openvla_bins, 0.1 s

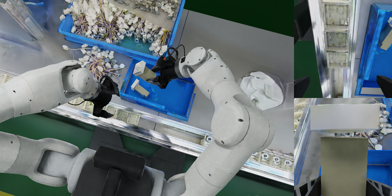R 19 -93 932, -71 11 69, 24 -89 39, 42. L -127 27 862, 36 32 88, 27 -94 23, 79. Camera 1114, 1 -25 -97

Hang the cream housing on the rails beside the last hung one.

136 136 122 132 120 115 94 128 128 128 128 128 128 254
